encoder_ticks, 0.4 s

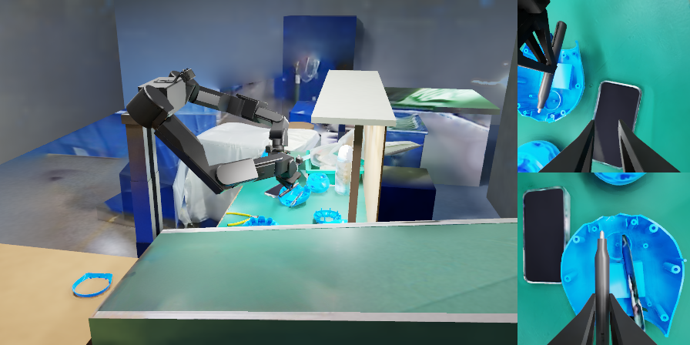R joints -44 1 49 -59 -42 18 67, 505 86 74, 12 47 -88, 83 -53 -17, 14. L joints 62 -42 -74 78 23 -69 -21, 443 186 118, 0 -40 -92, -92 35 -15, 24. Camera 562 -1766 818, -10 93 -34, 99 10 0
1544,2057,2603,1381,1567,2254,2808,14,2752,1574,1208,2939,2309,1267,1809,24

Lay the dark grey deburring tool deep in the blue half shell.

1541,2045,2615,1429,1583,2265,2776,0,2752,1574,1208,2939,2309,1267,1809,25
